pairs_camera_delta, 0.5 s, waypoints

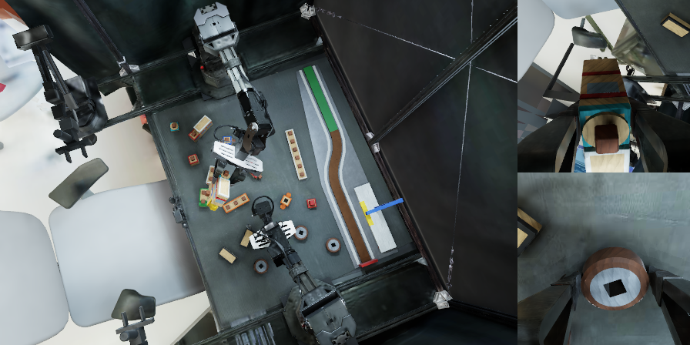R 47 229 1315, -1 19 98, 94 -34 7, 51. L -109 29 1072, -51 62 59, 86 35 37, 31. Camera 1349, 1 -20 -98

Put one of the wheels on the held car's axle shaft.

R: position x=-2 y=-14 z=-45 rotation rx=+2.2 ry=-1.1 rz=-0.8 grip=-41 | L: position x=+0 y=+0 z=+0 grip=-31
